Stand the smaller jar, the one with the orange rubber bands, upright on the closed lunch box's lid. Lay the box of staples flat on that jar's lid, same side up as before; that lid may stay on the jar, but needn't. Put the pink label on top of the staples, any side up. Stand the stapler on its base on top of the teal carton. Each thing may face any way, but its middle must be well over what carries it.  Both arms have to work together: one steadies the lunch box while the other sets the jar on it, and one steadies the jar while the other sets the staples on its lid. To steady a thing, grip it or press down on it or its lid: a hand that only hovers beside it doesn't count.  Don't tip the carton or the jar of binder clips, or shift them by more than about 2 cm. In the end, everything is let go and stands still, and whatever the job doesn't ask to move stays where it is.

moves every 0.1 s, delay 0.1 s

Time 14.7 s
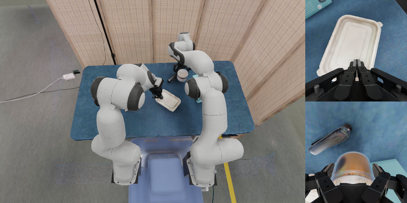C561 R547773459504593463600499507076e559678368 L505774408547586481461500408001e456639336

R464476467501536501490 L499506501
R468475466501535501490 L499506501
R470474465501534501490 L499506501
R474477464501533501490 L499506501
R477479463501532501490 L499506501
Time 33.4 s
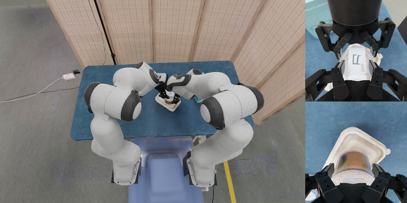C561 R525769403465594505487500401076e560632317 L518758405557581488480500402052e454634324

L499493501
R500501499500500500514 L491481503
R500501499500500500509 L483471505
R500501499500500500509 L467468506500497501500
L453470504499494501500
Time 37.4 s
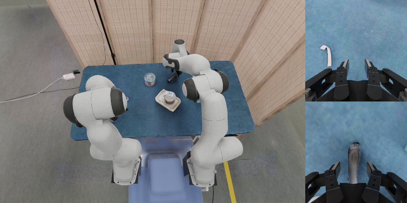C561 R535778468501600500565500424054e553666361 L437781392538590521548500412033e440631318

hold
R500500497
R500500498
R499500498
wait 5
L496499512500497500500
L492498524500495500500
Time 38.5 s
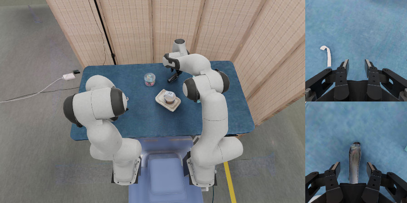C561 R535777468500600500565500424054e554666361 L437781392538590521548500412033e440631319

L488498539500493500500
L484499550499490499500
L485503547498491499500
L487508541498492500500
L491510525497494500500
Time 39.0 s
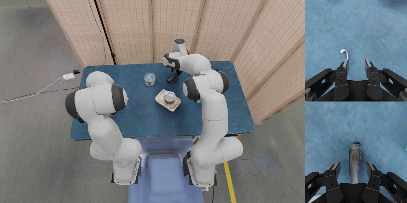C561 R535777468500600500565500424054e554666361 L432778405537589526555502416033e439633324

L495509513497496500500
L498506505497497500500
L500503502498498500500
hold
hold
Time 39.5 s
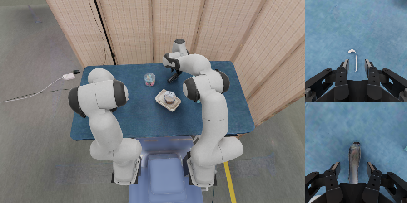C561 R535777468500600500565500424054e554666361 L430781410536590526557501418033e439635330

hold
hold
hold
hold
hold
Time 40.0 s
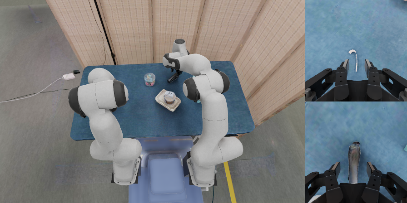C561 R535777468500600500565500424054e554666361 L430781410536590526558500419033e439635330

hold
hold
hold
hold
R500512500 L501512501
R501524498 L503523503
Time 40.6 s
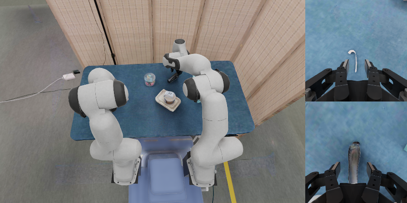C561 R535777468500600500565500424054e554666361 L431781410536590525558500418033e439636331

R500535499 L503530504
R499543501 L502533504
R498543504 L499525505
R497539506 L497515505
R497526508 L496506505502500502500
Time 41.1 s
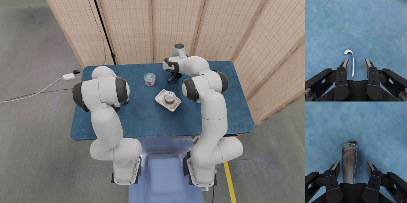C561 R536787465501600498565498424054e553669362 L433789410537590523558497419033e440639338

R497515509 L496501505503500502500
R497507510 L496499504503500502500
R497504511 L496500503503500502500
R497504510 L497500501502500502466
R497504509 L498501500501500501466
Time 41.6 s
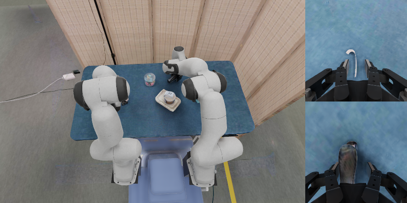C561 R536792465501600499565499424054e553671364 L432790411536590525558499419032e440640339

R498505507501501501460 L499501499501500501469
R498505505501501501460 L500501499500500500479
R499504503500500501460 L500501499500500500488
R499502502500500501460
R500500501500500501469 L500489499
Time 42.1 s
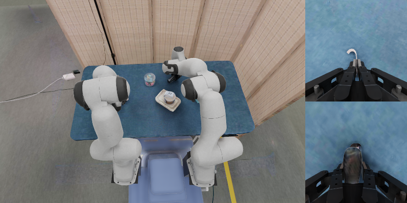C561 R535793467500600500565500424026e553673365 L432790411536590526558500419002e440640339

R501499499500500500478 L500478499
R501488499500500500478 L500469499
R501476499500500500478 L500462498
R501468499 L501468495
R501461497 L502477492
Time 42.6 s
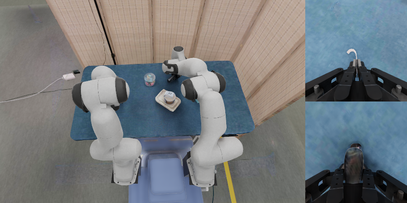C561 R535792468500600501565501424022e553673365 L431785413535590526557502418002e440638336

R501466494 L504486490
R501474492 L504492489
R502484490 L504495492
R502490489497500500490 L504496495
R502493489497500500490 L503497499
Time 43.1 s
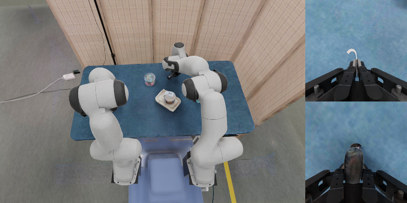C561 R535785470500600503565502424022e553670363 L431781411535590526558501419002e439636331

R502492489 L502498501
R501492491
R500492493
R500494494
R500498495 L499501501
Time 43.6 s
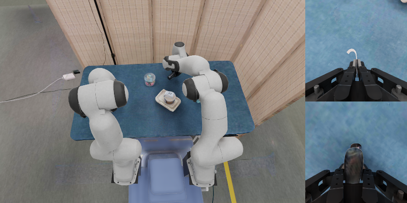C561 R535783468500600500565500424022e554668362 L432780411536590525558500419002e440635329

R501501497 L499501501
R501502499 L499501501
R501502501 L499501501
R500501502 L500501501
R500501503 L500501501
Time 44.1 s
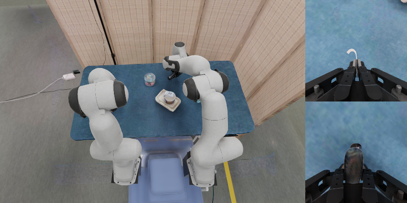C561 R535783467500600499565500424022e554667361 L432780411536590525558500419002e440635329

R499501503 L500501501
R499501503 L499501501
R499501503 L500501501
R500501503 L500501501
R500501503 L499501501
R500486502501498500490 L510492502500504500498
R500472500501497500490 L520482502500508500498
R503454492500489500490 L537466501500513500498
R506442483500482500490 L550451500500517500498
R516436472498475500490 L562441497501520499498
R524435463498472499490 L567436492502521499498
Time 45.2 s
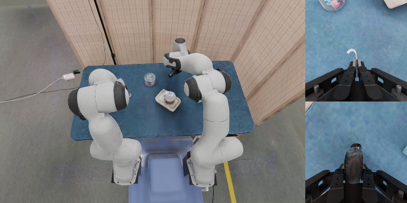C561 R535772468500600502573502431022e556662358 L441773412539590518545499411002e441633324

R533437457497469499490 L569437486502521499498
R537439454497468499490 L569440482501522500498
R542445451497466499490 L571446480501522500498
R544450449498465500490 L573451481501523501498
R548463447498465500490 L576459483501523501498
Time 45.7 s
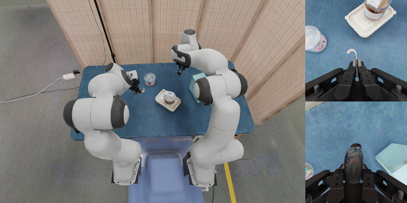C561 R548749458500600502593501464022e562647345 L468752410544590507516499401002e443629309

R550473446498465500490 L579466485500523501498
R552489445497466500490 L581477487500523500498
R553500445497467500490 L581486489500523500498
R549509448498470500490 L572495492500520501498
R545514454499472501490 L563501496500518501498
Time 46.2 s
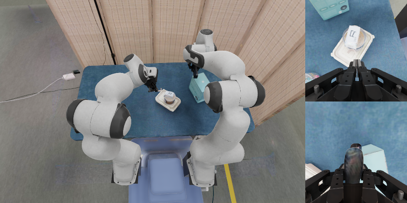C561 R568741443501600500600499507022e568637331 L498741404544590494486500401002e446629305

R533515464500479501490 L546506500500513501498
R524514473501484501490 L533507502499509500498
R514513481501489501490 L521508503499506500498
R509513487501492501490 L515508503500505500498
R505514491501495501490 L512509503500504500498
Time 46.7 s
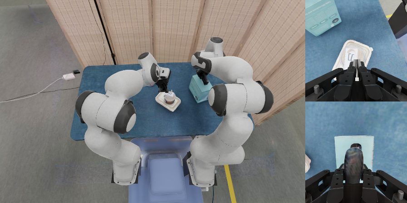C561 R580746433501600499595499530022e571635325 L513742402542590488473499404002e450630312

R503515494501497501490 L511510503501503500498
R502517496 L510512503
R502518498 L509513504
R502515499 L508514505
R503511500 L508515506503501499498
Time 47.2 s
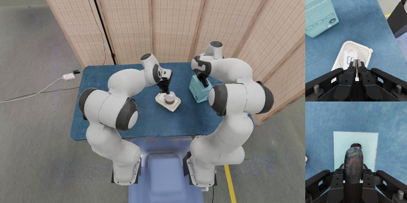C561 R581751431501600500594499534022e571635325 L515746402541590485471497404002e451631315

R503507501 L508511506503501499498
R503504501 L508507506503501499498
R503503501 L507503506503500498498
R503503501 L507501507503500498498
R502503501 L507500507503500498498
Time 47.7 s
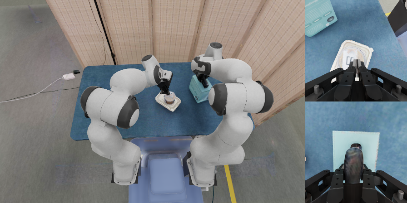C561 R581753431501600500594499534022e571635326 L516749401540590484470497405002e452631317

R501503501 L507501506503500498498
R498502501 L506501505
R498502501 L504501503
R498502501 L502501501
R498502501
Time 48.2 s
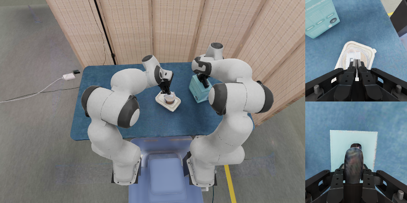C561 R582753431501600500594499534022e571635326 L517749403542590486469500405002e453632317

R498502501
R498501501
R498501501
R498501501
R498501501
R499501501500500501532 L500499500500500500518
R499500500500500501532 L500499500500500500518
